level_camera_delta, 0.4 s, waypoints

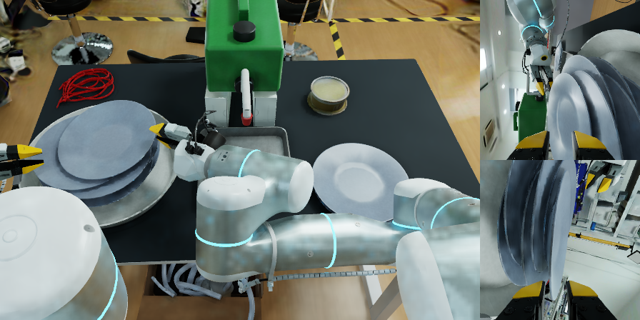R -188 707 653, -83 29 48, -35 -94 -5, 24. L -442 698 571, 89 22 40, -17 97 -14, 24. Camera 845, 1 78 63, 100 -1 0

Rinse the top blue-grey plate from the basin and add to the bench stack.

R492504507500500499499 L500500500500500500500
